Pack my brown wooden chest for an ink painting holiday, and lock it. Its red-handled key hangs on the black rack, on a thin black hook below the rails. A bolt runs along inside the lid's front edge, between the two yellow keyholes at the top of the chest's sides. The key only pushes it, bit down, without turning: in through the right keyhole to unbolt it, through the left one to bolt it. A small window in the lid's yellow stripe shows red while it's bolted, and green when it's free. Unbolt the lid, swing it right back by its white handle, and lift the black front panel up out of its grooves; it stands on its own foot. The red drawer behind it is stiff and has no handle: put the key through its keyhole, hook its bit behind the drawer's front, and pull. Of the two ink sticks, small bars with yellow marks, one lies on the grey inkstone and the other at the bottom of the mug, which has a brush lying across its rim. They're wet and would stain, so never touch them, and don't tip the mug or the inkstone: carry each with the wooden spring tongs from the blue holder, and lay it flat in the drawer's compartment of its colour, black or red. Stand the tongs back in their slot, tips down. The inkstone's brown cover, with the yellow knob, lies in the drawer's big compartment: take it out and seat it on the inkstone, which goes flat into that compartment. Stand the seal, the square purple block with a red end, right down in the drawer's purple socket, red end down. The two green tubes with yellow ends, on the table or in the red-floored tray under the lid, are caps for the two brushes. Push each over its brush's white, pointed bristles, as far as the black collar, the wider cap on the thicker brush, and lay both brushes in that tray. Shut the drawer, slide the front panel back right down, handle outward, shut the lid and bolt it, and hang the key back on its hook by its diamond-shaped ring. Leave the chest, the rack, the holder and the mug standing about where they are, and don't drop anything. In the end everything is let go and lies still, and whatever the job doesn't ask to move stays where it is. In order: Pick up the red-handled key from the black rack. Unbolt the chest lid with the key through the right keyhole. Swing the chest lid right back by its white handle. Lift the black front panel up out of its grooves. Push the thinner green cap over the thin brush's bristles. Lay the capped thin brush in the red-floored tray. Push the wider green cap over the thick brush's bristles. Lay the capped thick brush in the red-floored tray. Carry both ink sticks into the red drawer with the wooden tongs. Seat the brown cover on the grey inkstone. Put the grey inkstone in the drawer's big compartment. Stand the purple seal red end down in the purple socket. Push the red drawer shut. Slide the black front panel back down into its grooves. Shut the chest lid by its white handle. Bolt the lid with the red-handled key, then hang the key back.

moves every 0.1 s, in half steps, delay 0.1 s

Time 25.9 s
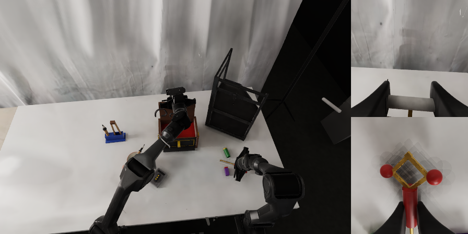C555 R573765353499595530464528411013 L498705424492542590599497510046

L473508514498494504500
L475506512498496504500
L477506511498496504500
L477504509500496504500
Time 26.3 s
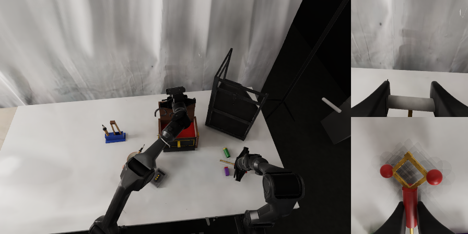C555 R573765353499595530464528411013 L498705424492542590599497510046

L479504509500496504500
L480506507500496504500
L478506507500494504500
R500500498498500500514 L480506507498494504520
